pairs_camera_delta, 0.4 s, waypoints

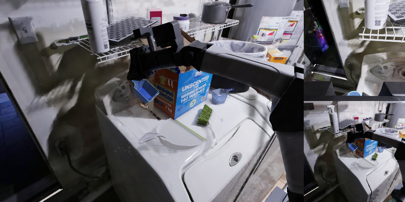R -71 -85 615, -79 0 61, 56 -39 73, 24. Camera 564, 1 -82 -57

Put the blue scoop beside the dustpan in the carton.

position x=+140 y=-77 z=-10 rotation rx=+14.3 ry=+4.3 rz=-5.8 grip=-9
